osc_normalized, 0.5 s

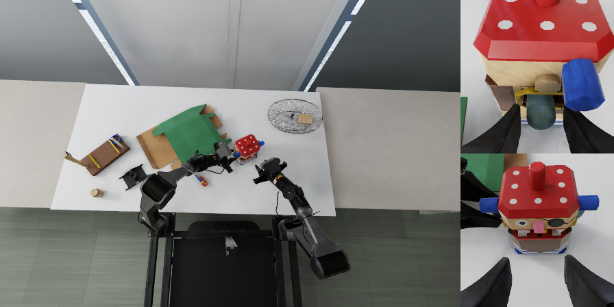R 268 -164 173, 64 41 -65, 52 -85 -2, 45. L 339 -35 90, 40 -72 -57, -87 -50 2, 38. Camera 0 0 1108, 32 -2 -95, 3 -100 3

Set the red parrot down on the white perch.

[0.000, 0.000, 0.000, 0.000, 0.000, 0.000, 0.11, -0.112, 0.182, 0.049, 0.008, -0.005, 0.000, 0.23]
